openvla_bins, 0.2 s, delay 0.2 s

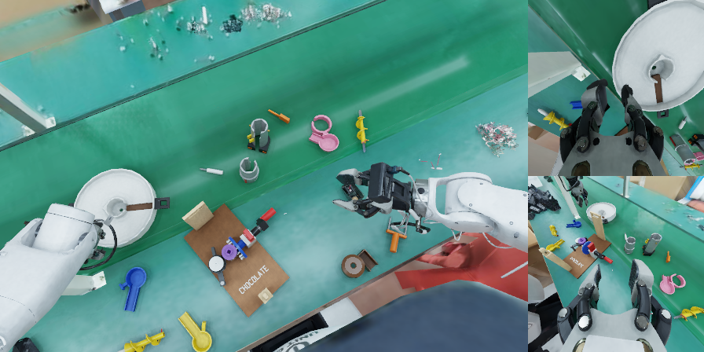R 163 31 693, -92 -8 39, 22 -92 32, 51. L -425 171 803, -25 26 93, 20 -93 31, 22. Camera 910, 0 -33 -95

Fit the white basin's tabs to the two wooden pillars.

128 128 128 128 128 128 111 127 129 133 127 127 126 49
